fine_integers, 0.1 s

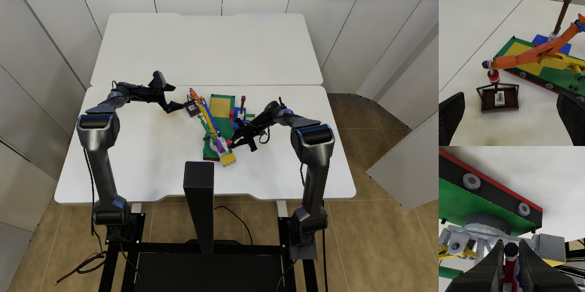R 323 -76 82, -19 63 -75, -86 -48 -18, 14. L 502 168 144, 38 -77 -52, -90 -44 0, 99. Camera -198 -17 968, 50 0 -87, 3 -100 2
32284,-7575,8197,-22458,12216,6811,1395,50196,16764,14391,20053,-12432,11274,9922

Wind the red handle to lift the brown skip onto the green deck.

31584,-7991,8213,-22396,12112,6746,1036,50198,16761,14407,20055,-12434,11271,9955
